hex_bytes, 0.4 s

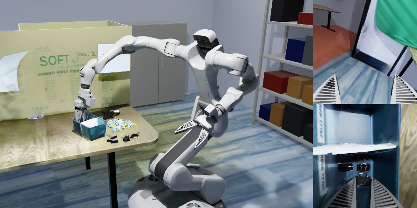R -485 771 1726, -18 97 -17, -69 -25 -68, 29. L 144 660 1297, -73 38 -57, -68 -30 67, 119. Base. Camera 816, 0 34 94, 100 0 0

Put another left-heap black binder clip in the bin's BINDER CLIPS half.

8197F387180A803800A22800800800800800800021800800800
